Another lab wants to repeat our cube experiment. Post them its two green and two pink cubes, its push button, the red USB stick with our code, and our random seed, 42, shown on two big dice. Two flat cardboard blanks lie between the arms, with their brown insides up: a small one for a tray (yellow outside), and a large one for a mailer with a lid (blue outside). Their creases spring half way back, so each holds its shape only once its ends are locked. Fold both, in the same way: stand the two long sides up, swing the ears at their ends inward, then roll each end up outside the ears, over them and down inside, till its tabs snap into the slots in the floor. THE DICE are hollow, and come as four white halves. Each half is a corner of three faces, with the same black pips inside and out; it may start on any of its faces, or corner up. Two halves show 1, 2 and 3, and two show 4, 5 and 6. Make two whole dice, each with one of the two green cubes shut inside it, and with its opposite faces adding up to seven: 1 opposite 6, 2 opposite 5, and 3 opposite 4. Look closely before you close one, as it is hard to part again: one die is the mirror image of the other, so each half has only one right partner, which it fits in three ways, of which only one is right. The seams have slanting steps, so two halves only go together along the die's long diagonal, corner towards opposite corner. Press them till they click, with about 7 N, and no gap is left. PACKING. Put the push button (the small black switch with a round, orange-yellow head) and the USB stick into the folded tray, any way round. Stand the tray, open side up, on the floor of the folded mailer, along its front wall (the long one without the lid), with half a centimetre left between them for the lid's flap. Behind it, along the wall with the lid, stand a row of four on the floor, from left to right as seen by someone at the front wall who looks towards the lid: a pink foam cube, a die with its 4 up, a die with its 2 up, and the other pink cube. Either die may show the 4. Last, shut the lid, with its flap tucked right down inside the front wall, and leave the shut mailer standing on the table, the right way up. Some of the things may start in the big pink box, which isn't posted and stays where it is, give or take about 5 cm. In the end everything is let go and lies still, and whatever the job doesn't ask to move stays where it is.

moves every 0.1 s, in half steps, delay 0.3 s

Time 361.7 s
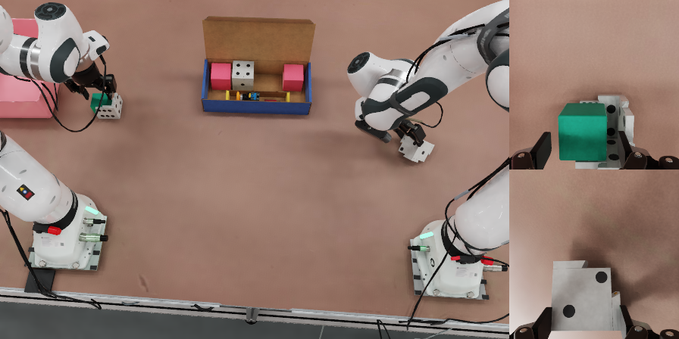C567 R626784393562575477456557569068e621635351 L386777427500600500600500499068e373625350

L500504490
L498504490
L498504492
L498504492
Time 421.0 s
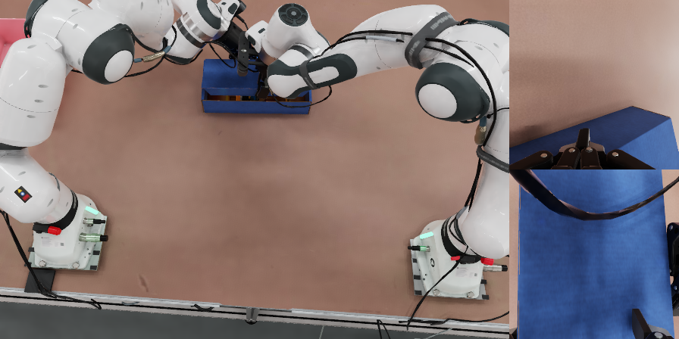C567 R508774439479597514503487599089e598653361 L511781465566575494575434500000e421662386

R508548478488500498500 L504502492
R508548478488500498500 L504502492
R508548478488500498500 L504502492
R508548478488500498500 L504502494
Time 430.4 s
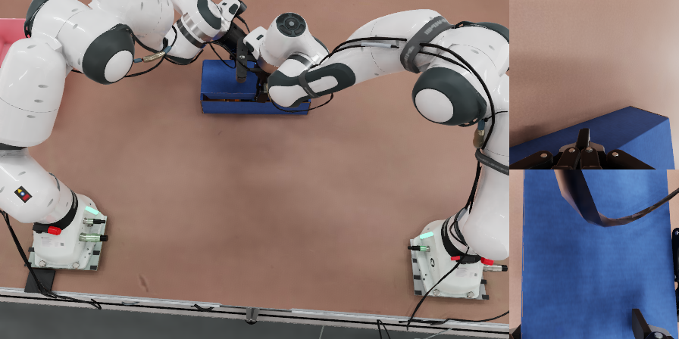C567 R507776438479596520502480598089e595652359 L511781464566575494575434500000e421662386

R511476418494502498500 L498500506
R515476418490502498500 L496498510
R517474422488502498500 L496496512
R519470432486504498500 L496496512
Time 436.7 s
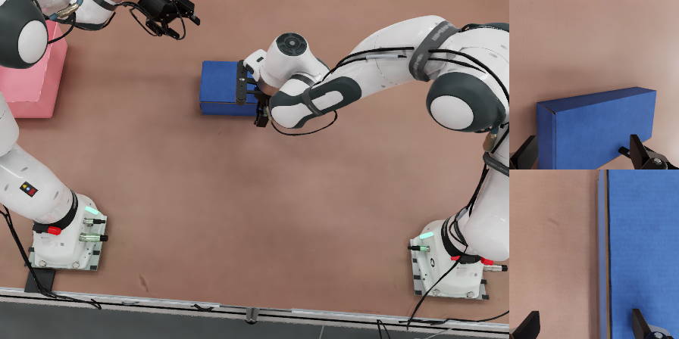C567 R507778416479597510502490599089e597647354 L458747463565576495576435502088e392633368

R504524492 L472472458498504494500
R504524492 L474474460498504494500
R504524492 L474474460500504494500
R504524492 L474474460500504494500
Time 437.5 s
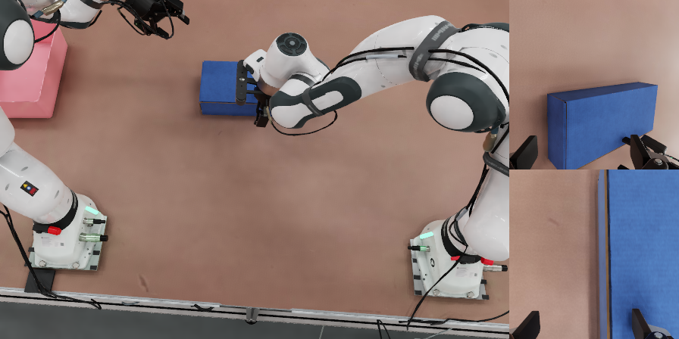C567 R507778416479597510502490599089e597647354 L452744461565576495576435502088e388631365

R504524492 L492484466498502494500
R504524492 L492484466498502494500
R504524492 L492484470
R504524492 L494484480
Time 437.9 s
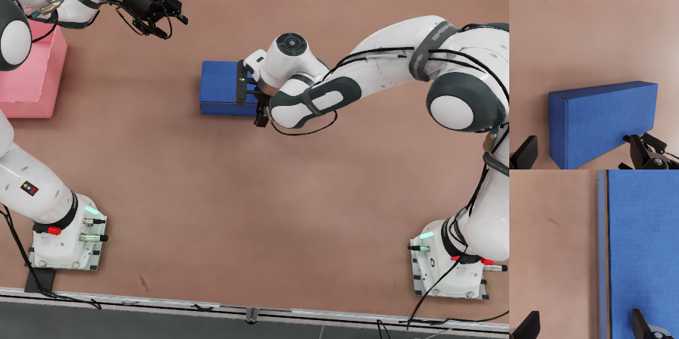C567 R507778416479597510502490599089e597647354 L451744461565576495576435501088e387630364

R504524492 L498490490
R504524492 L502496498
R504524492 L504502502
R504524492 L504506506
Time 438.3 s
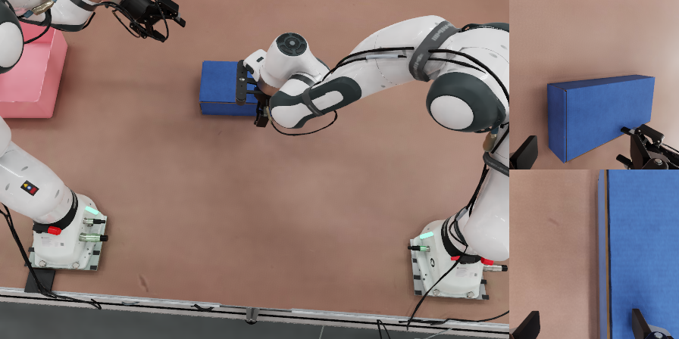C567 R507778416479597510502490599089e597647354 L450742457566575493575434501088e386629362

R504524492 L504506506
R504524492 L504506506
R504524492 L504506506
R504524492 L504506506
R504524492 L504506506
R504524492 L504506506
R504524492 L504504506
R504524492 L504504508
R504524492 L504500508
R504524492 L504498508
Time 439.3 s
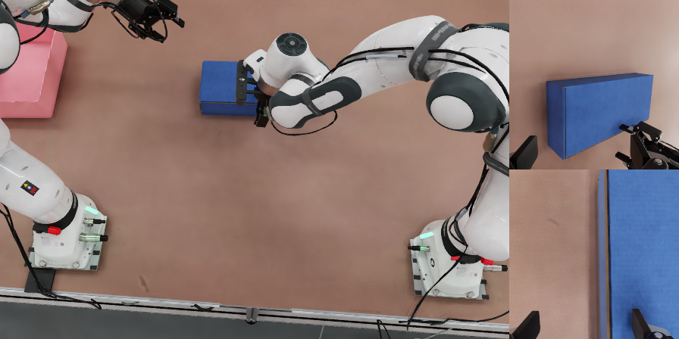C567 R507778416479597510502490599089e597647354 L449741456567574493574433501088e385629360

R504524492 L504498508
R504524492 L502498506
R504524492
R504524492
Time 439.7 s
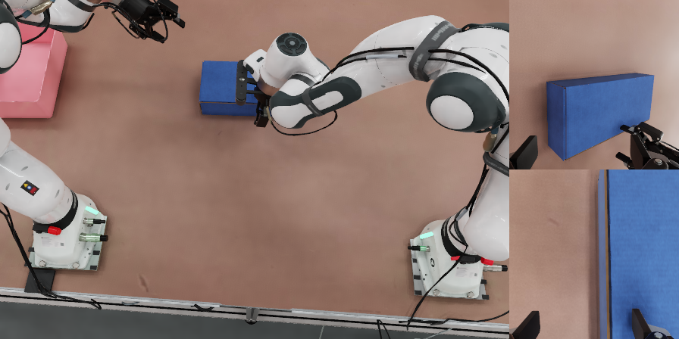C567 R507778416479597510502490599089e597647354 L449742456567574493574433501088e385629361

R504524492
R504524492
R504524492
R506482490
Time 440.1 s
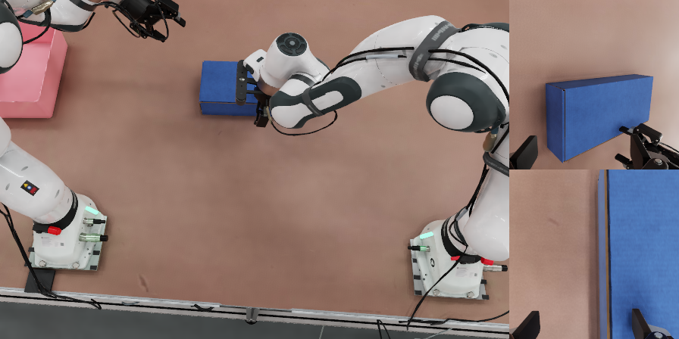C567 R507778416479597510502490599089e598646354 L450742457567574493574433501088e385629361

R508438488
R530404480
R556374470
R586362457
R586396457
R600406449
R608410445
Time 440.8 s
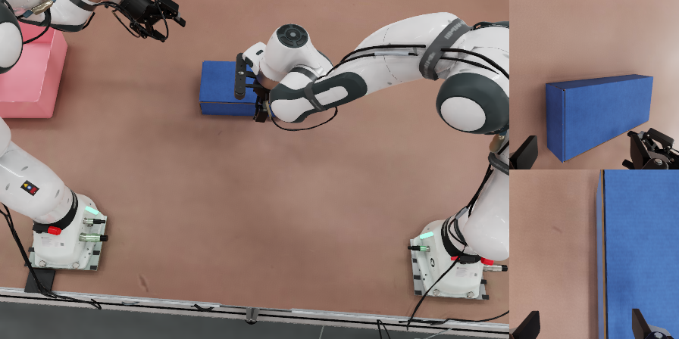C567 R507768416479597511503490599089e601643350 L450742457567574493574433501088e385629361

R616404441
R596424453
R572448463
R548474472
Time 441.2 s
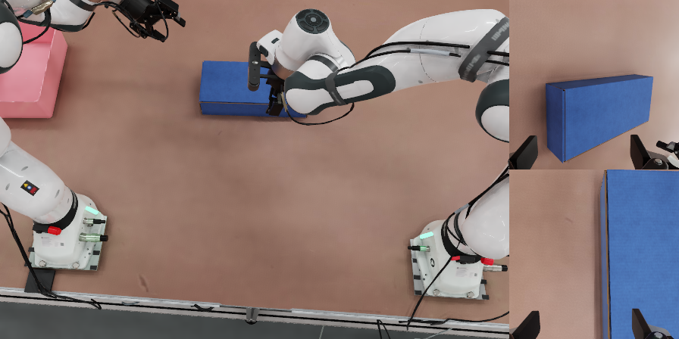C567 R516754411479597510503490599089e610634341 L450742457567574493574433501088e385629361

R532494478
R526500484
R524498488
R520494490
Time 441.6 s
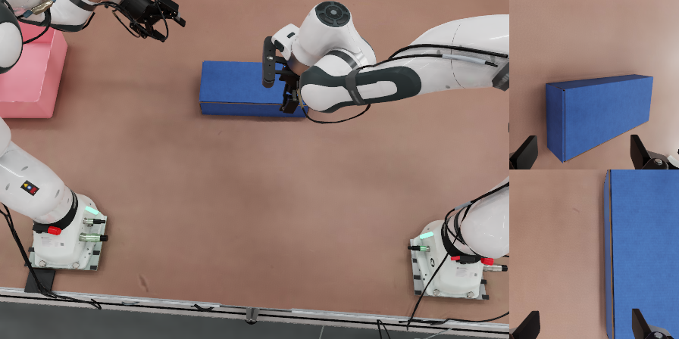C567 R523746408479597511502489599089e617629333 L450742457567574493574433501088e385629361

R516490492
R510490494
R506492496
R502496498
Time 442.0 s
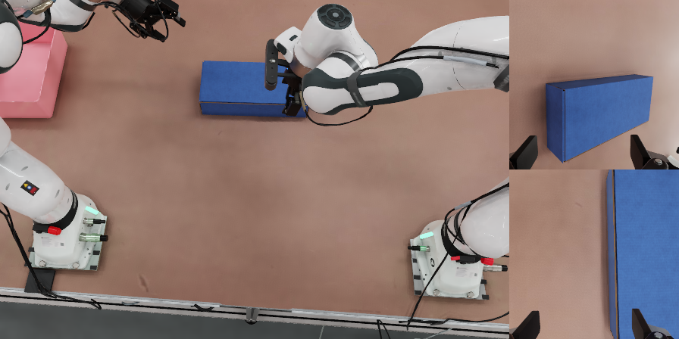C567 R525748407480597510503490599089e618628332 L450742457567574493574433501088e385629361

hold
R496504502
R496504502
R496504502
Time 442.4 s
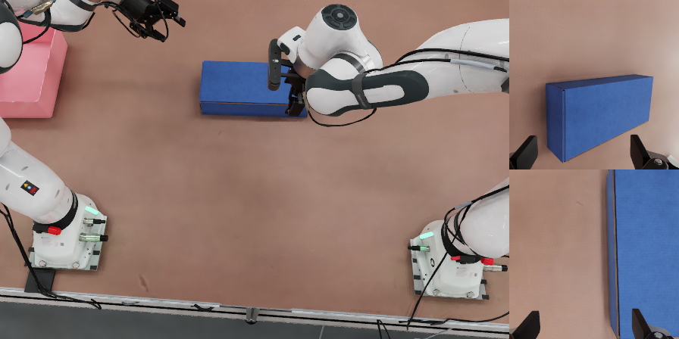C567 R527746406480597511503489599089e619627330 L450742457567574493574433501088e385629361

R496504502
R496504502
R496504502
R496504502
R496504502
R496504502
R496504504
R496504504
R496502504
R496500504
R496498504
R496498504
R496498502
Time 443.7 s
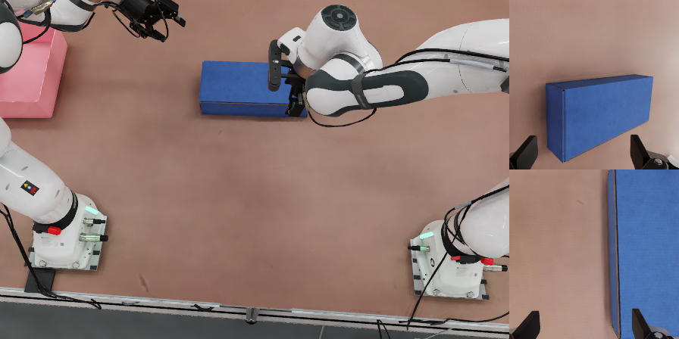C567 R527746406480597511503490599089e619627330 L450742457567574493574433501088e385629361

hold
hold
hold
hold
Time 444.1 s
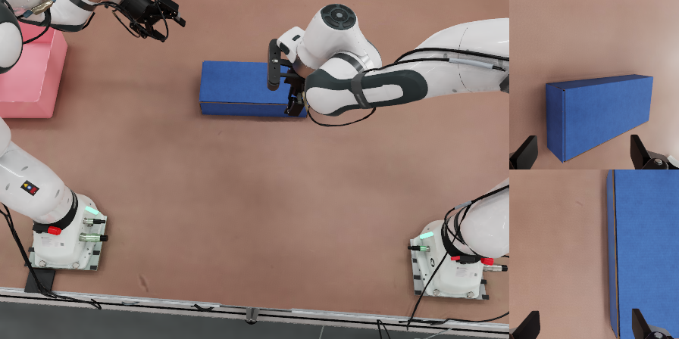C567 R527746406480597511503490599089e619628330 L450742457567574493574433501088e385629361

hold
hold
hold
hold
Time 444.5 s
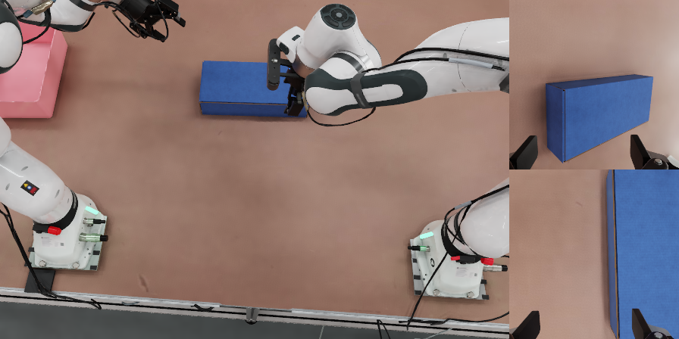C567 R526746406480597511503490599089e619628331 L450742457567574493574433501088e385629361

hold
hold
hold
hold
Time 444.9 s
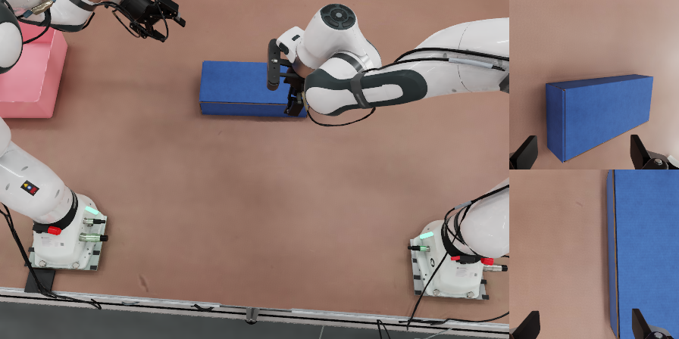C567 R526746406480597511503490599089e619628331 L450742457567574493574433501088e385629361

hold
hold
hold
hold
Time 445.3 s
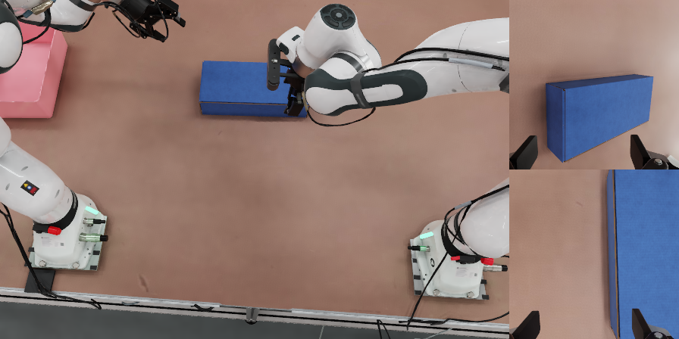C567 R526746406480597511503490599089e619628331 L450742457567574493574433501088e385629361

done
